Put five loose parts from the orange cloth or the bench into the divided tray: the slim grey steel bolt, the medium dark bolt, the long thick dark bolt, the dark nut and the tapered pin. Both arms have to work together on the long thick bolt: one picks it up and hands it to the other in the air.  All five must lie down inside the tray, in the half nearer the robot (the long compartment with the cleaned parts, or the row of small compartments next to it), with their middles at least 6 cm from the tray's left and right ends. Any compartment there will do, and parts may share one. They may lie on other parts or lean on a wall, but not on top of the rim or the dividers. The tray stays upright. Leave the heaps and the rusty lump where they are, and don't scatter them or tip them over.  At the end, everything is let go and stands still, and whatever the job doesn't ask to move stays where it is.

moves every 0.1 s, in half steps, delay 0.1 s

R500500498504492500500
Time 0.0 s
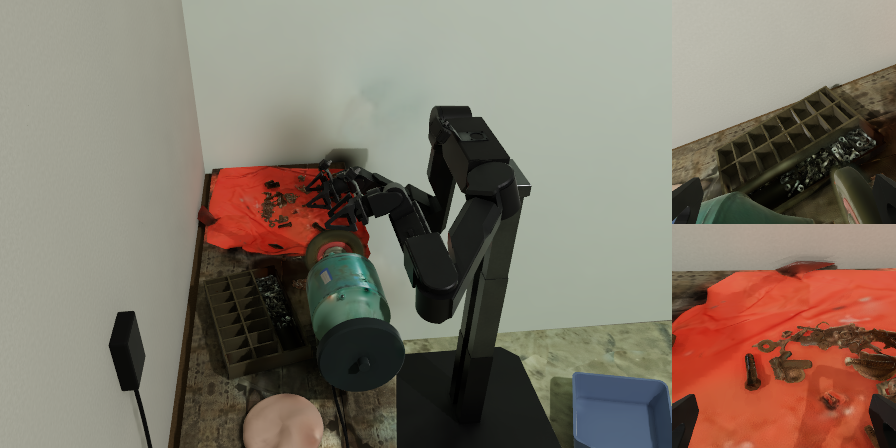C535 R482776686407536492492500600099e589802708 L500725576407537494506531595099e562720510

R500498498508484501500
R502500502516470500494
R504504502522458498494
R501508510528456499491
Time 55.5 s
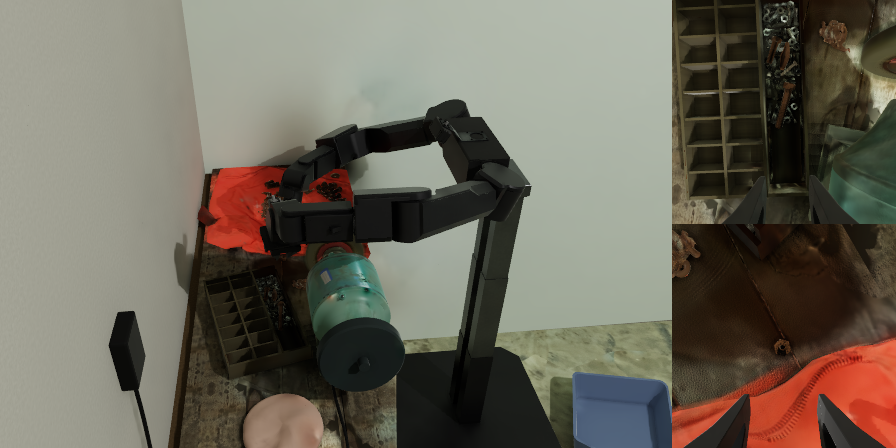C535 R468781638482591461409500541038e516736725 L473736552488593535595500532024e547679529

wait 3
R496510496500494498500
R495520491500486498500
R484540484500480498500
R481552474500474500500
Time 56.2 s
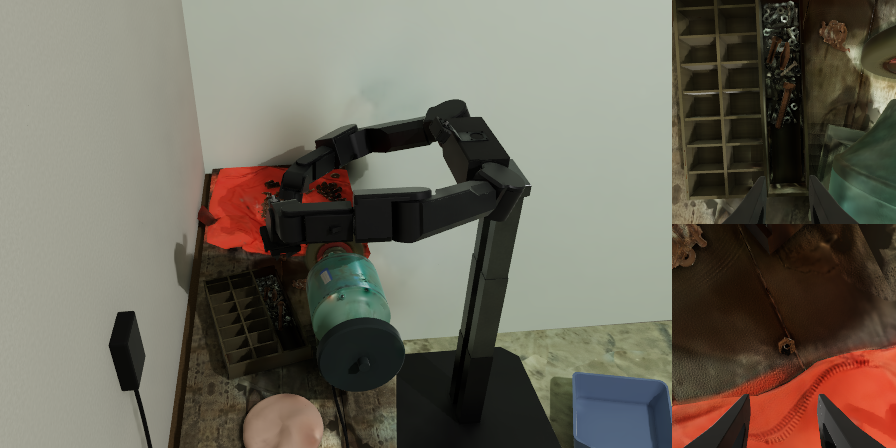C535 R469784638486590460406500533038e515737724 L473736552488593535595500532024e547679529

R482554466502484498500
R482548466502494498500
R486536476
R495528487
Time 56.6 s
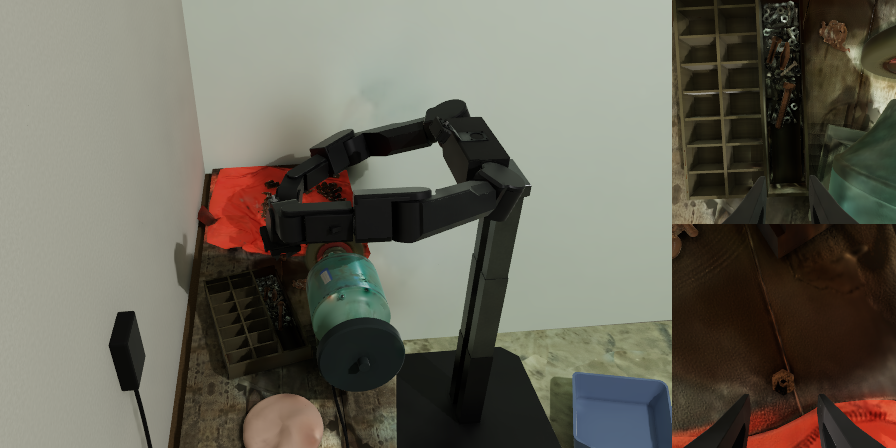C535 R466794633490591459402499522038e513738717 L473736552488593535595500532024e547679529

R499516494
R499506492
R499500490
R499498490
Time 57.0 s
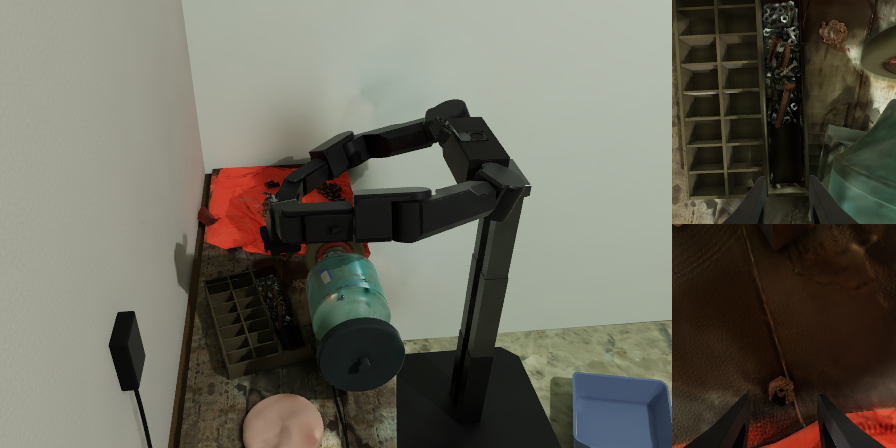C535 R466796633490591459403500522038e513739715 L473736552488593535595500532024e547679529

R499500490
R499498490
R501498494
hold
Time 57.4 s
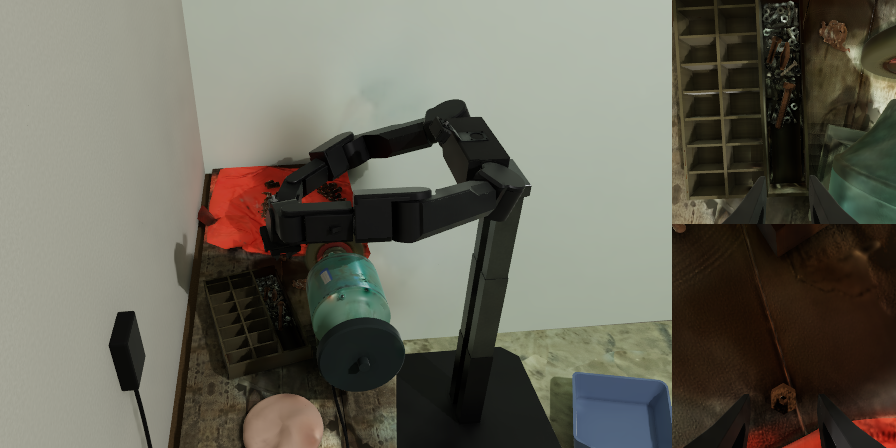C535 R466797632491591459402500522038e513739714 L473736552488593535595500532024e547679529

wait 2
R498500498
R498504496
R498504496500500500461
R500502498500500500461
R500502500500500500477
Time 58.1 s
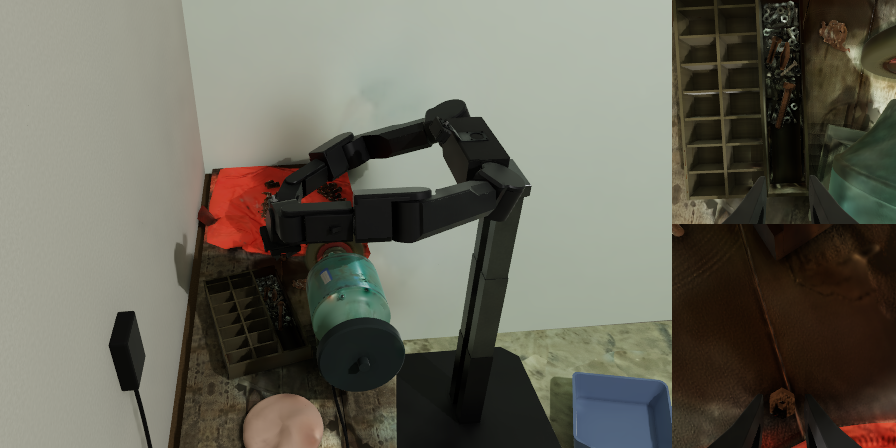C535 R465797631490591459402500522018e513739714 L473736552488593535595500532024e547679529

R500502500500500500488
R500502500500500500488
R500502500500500500488
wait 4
R502490500
R502476500
R502444498
R500416496
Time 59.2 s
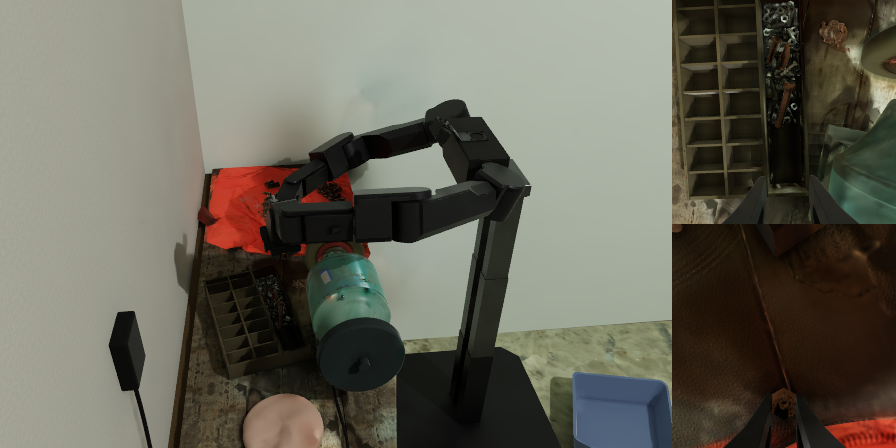C535 R466796631491592461403500522013e512739714 L473736552488593535595500532024e547679529

R489402453487498507490
R479406417479502510490
R487440378473502505490
R494464352471498505490
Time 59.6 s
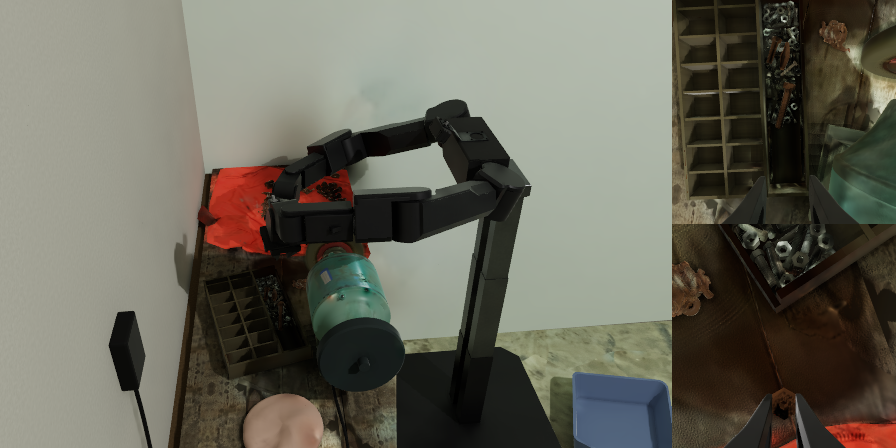C535 R464783621488588454403499523013e510735709 L473736552488593535595500532024e547679529

R487476364473502505490e490522402
R477480379475506505490e498518405
R480492391476508499490
R486508404484506500490
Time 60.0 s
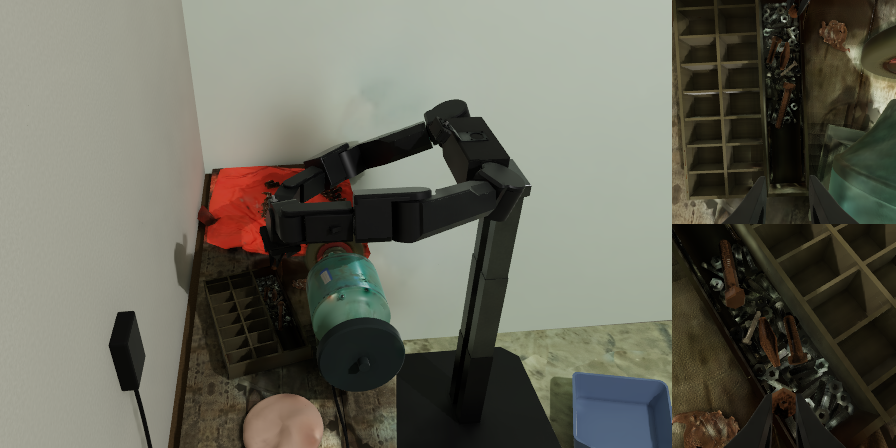C535 R462778592484576437403499523013e508737690 L473736552488593535595500532024e547679529

R490524426490504501490
R494540445494504499490
R495548467
R502552480
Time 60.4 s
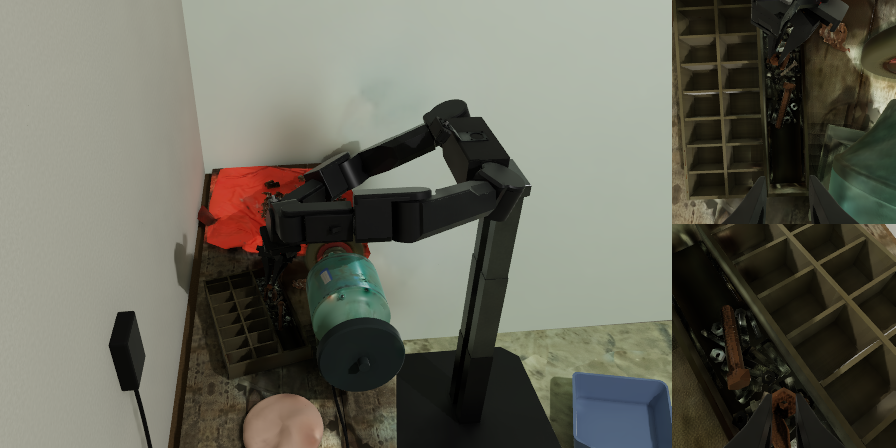C535 R461781577482570431403499525013e509738676 L473736552488593535595500532024e547679529

R501536488
R501522492
R498508498
hold
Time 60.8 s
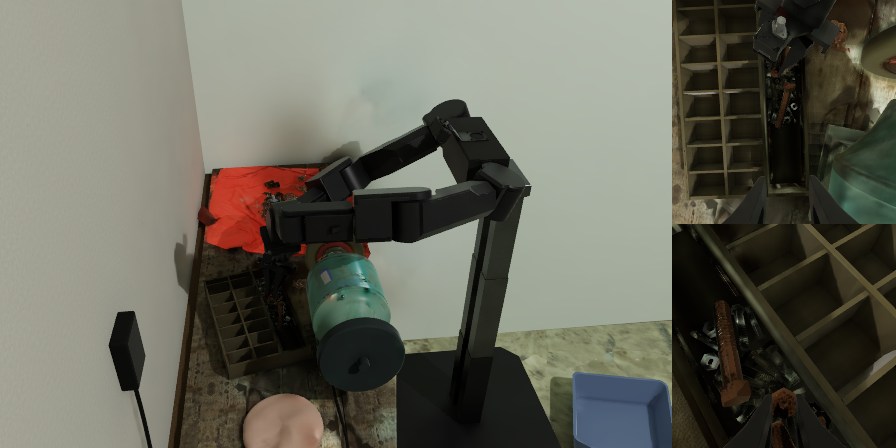C535 R461787574482571432403500526013e511740671 L473736552488593535595500532024e547679529

hold
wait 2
R500500500500500500514
R500500500500500500512
R500500500500500500510
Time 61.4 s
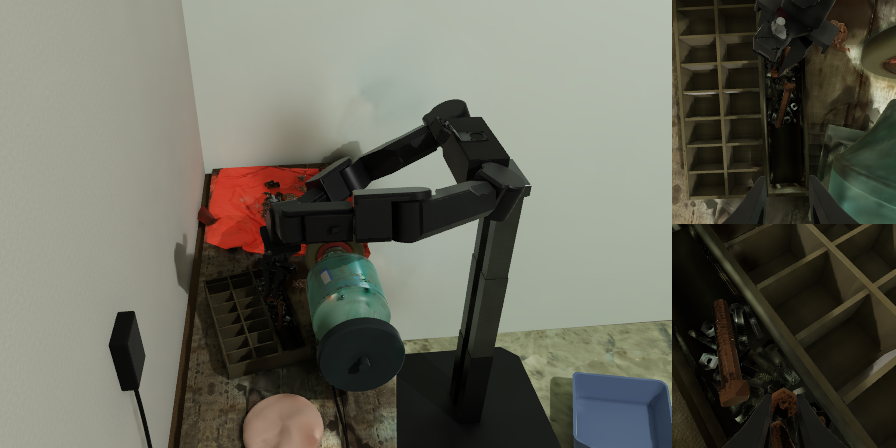C535 R461788574482571432403500526018e511740671 L473736552488593535595500532024e547679529

hold
hold
hold
R499488506
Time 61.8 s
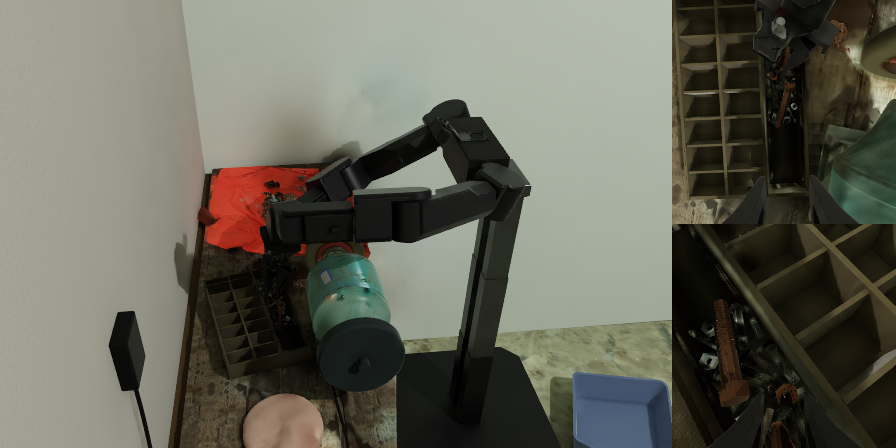C535 R461788574482571432403500526023e511740671 L473736552488593535595500532024e547679529

R497476514500502498500
R492442537500508498500
R483416563500512498500
R478408588498512502517
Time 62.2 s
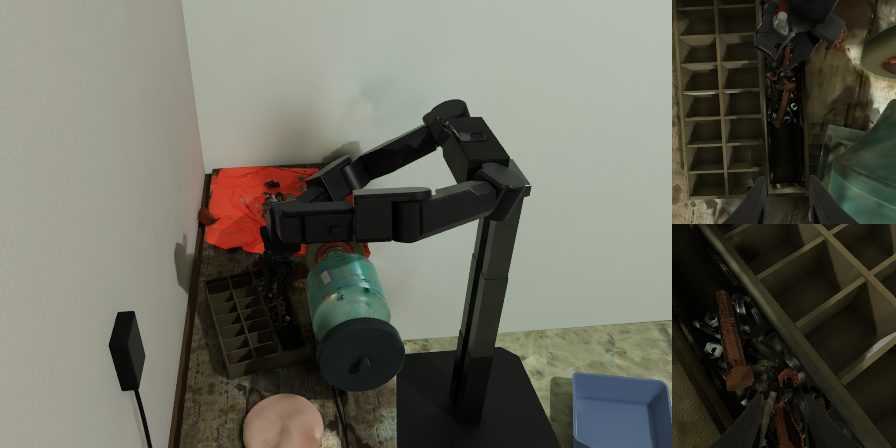C535 R462785578481575436404501529023e510740675 L473736552488593535595500532024e547679529

R480410596498512502517
R487418587498508502520
R487428579498508504513
R491440561498506502513
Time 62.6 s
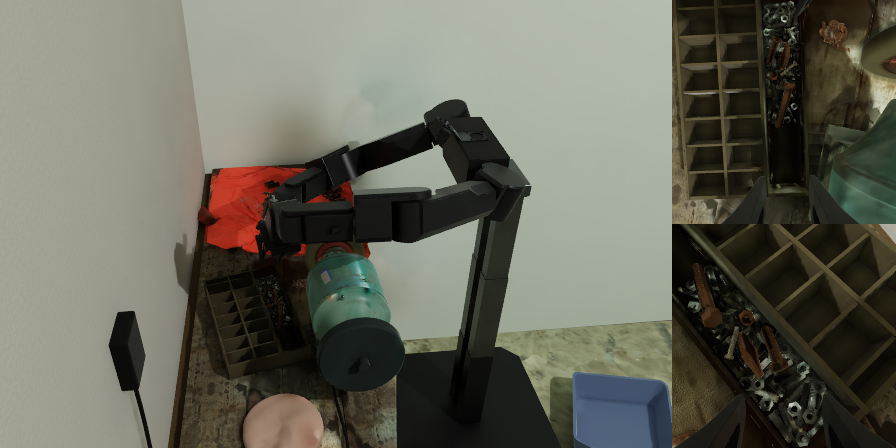C535 R458774597477577440407501538046e509739693 L473736552488593535595500532024e547679529

R492450553498504502508
R492458537498504502507
R493462527
R495468513e502500514
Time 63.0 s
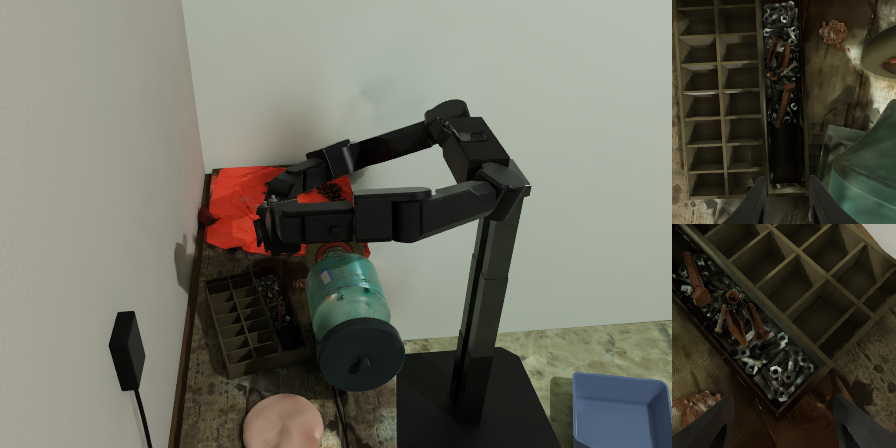C535 R457769606475577442409501541058e509738701 L473736552488593535595500532024e547679529

R495474508e501500508
R496480504
R500488504
R500488504
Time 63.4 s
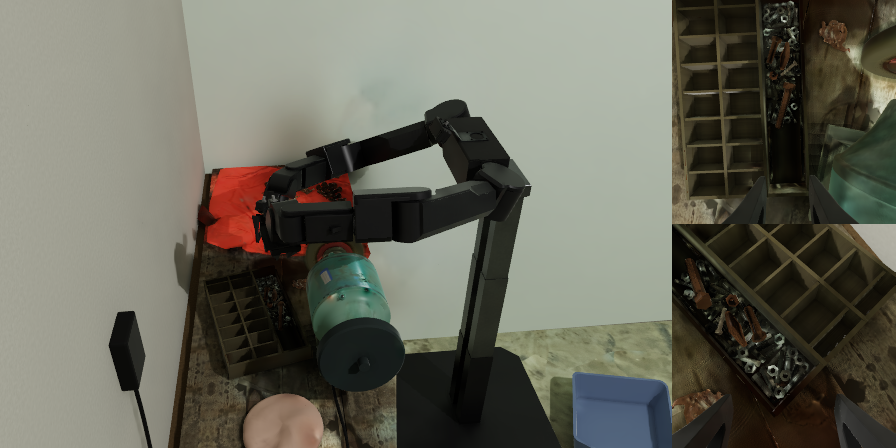C535 R457766607475577441409502541058e509738702 L473736552488593535595500532024e547679529

R500488504
R497492506
R495494506
R495496506
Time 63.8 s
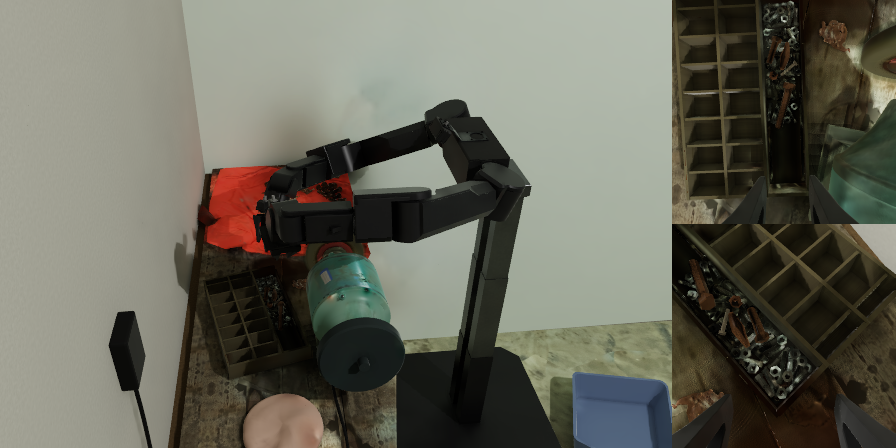C535 R457766606475576440409502541058e509738702 L473736552488593535595500532024e547679529

R498496502
R498496502
hold
hold
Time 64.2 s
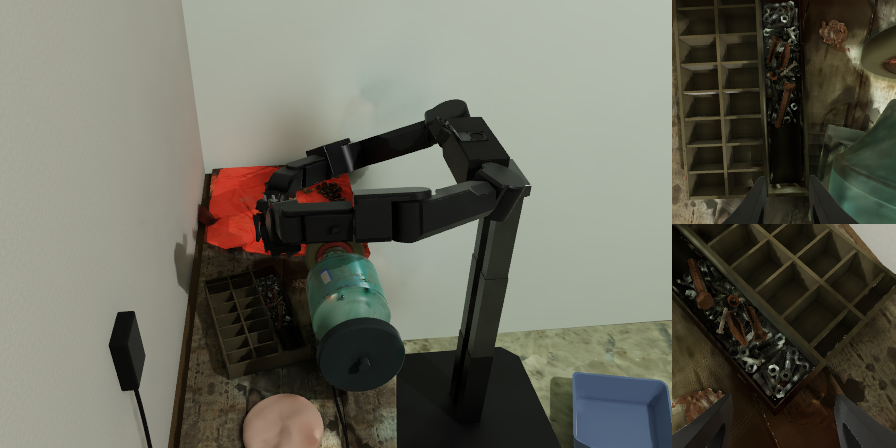C535 R457766607475576440409502541058e510738702 L473736552488593535595500532024e547679529

hold
hold
hold
hold
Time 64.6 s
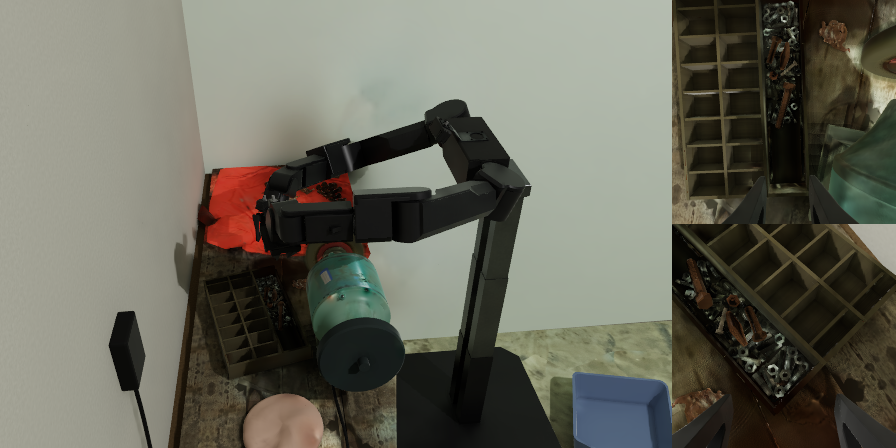C535 R457766607475576440409502541058e510738702 L473736552488593535595500532024e547679529

hold
hold
hold
hold
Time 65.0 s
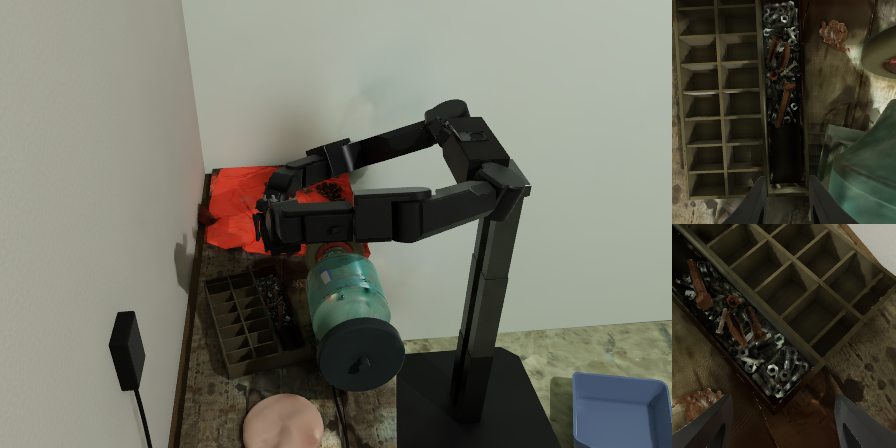C535 R457765607475576440409502541058e510738702 L473736552488593535595500532024e547679529

done
